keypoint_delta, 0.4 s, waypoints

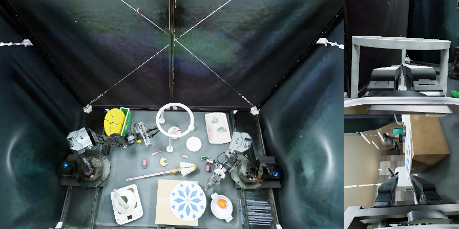R 202 1137 98, -77 -2 -64, -2 100 -1, 31. L -62 1065 421, 92 -13 37, 37 -5 -93, 0. Camera 1250, 1 90 43, 100 -1 0

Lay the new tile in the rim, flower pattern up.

R507500497500509500503500498 L500500500
